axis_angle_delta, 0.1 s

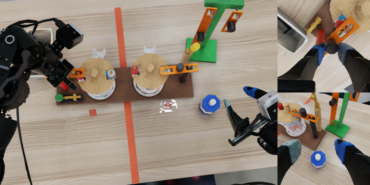R 245 -253 193, 84 36 -41, 40 -92 1, 47. L 377 132 160, 10 -15 -98, -78 -62 1, 18. Camera 132 -15 817, 24 -4 -97, -15 -99 0

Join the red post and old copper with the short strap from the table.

right position: 0.0 0.0 0.0; gripper: 5.0
left position: 0.1 -0.1 -0.2; rotation: -0.10 -0.08 0.99 0.9; gripper: 0.0
